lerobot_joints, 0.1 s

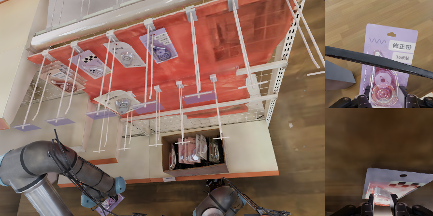R joints 131 58 40 -234 -127 30, 317 -59 -104, 83 -7 -55, 8 100 0, 30. L joints 102 -46 148 -172 -81 37, 173 516 361, -37 9 -93, 43 90 -9, 49. Camera 109 -233 1593, 42 29 -86, -2 -94 -33
{"right_j1.pos": 130.7, "right_j2.pos": 57.6, "right_j3.pos": 40.1, "right_j4.pos": -234.3, "right_j5.pos": -126.7, "right_j6.pos": 29.5, "right_grip.pos": 35, "left_j1.pos": 101.6, "left_j2.pos": -46.1, "left_j3.pos": 148.3, "left_j4.pos": -172.0, "left_j5.pos": -80.9, "left_j6.pos": 36.9, "left_grip.pos": 56}

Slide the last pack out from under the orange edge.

{"right_j1.pos": 140.2, "right_j2.pos": 56.4, "right_j3.pos": 45.4, "right_j4.pos": -232.9, "right_j5.pos": -133.3, "right_j6.pos": 38.5, "right_grip.pos": 0, "left_j1.pos": 74.4, "left_j2.pos": -60.6, "left_j3.pos": 152.2, "left_j4.pos": -148.9, "left_j5.pos": -77.6, "left_j6.pos": 32.8, "left_grip.pos": 10}
